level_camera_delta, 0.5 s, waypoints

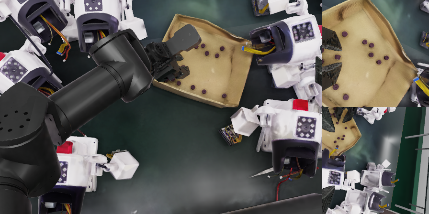R 334 640 267, -35 58 74, 90 -1 44, 95. L 62 946 336, 42 86 29, 48 6 -88, 24. Camera 996, 0 98 22, 100 0 0

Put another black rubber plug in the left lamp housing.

L499534500501502500501
